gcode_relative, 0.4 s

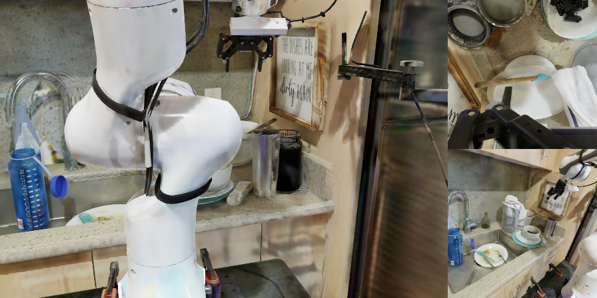R 454 -298 365, 40 -6 -91, 15 99 0, 87. Camera -539 55 452, 92 -27 -29, -29 -96 0

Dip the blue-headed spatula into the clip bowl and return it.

G91 G1 X13.4 Y-18.0 Z-10.8 A-6.2 B4.4 C4.4 S87.2
